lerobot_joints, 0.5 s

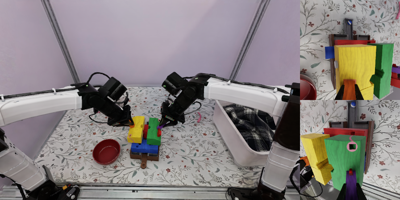R joints 50 105 93 -56 -17 59, 234 -36 172, 2 47 -88, -9 -88 -47, 15. L joints -45 88 71 -43 10 -48, 245 107 163, 22 -47 -86, -7 -88 46, 15. Camera -172 9 649, 77 2 -64, 2 -100 -1
{"right_j1.pos": 50.2, "right_j2.pos": 105.2, "right_j3.pos": 93.2, "right_j4.pos": -56.3, "right_j5.pos": -17.3, "right_j6.pos": 59.0, "right_grip.pos": 16, "left_j1.pos": -44.9, "left_j2.pos": 88.4, "left_j3.pos": 70.7, "left_j4.pos": -43.1, "left_j5.pos": 10.0, "left_j6.pos": -48.0, "left_grip.pos": 16}

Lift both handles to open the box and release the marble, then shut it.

{"right_j1.pos": 50.5, "right_j2.pos": 104.6, "right_j3.pos": 94.0, "right_j4.pos": -56.9, "right_j5.pos": -16.6, "right_j6.pos": 59.5, "right_grip.pos": 0, "left_j1.pos": -45.7, "left_j2.pos": 89.7, "left_j3.pos": 72.3, "left_j4.pos": -44.1, "left_j5.pos": 9.2, "left_j6.pos": -47.8, "left_grip.pos": 0}
